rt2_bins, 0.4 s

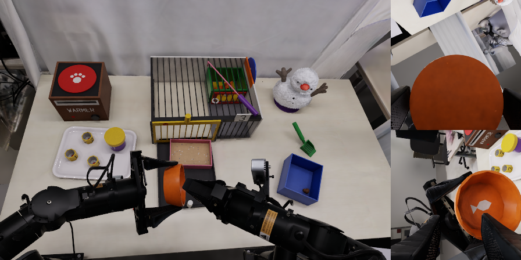R 134 -51 399, 48 80 -35, -4 -38 -92, 40. L 155 -8 347, 25 -94 -25, 86 10 50, 87. Camera 3 3 867, 48 -11 -87, -3 -99 10

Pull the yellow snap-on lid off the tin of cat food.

0 140 143 127 124 125 125 152 128 128 128 128 128 128 49
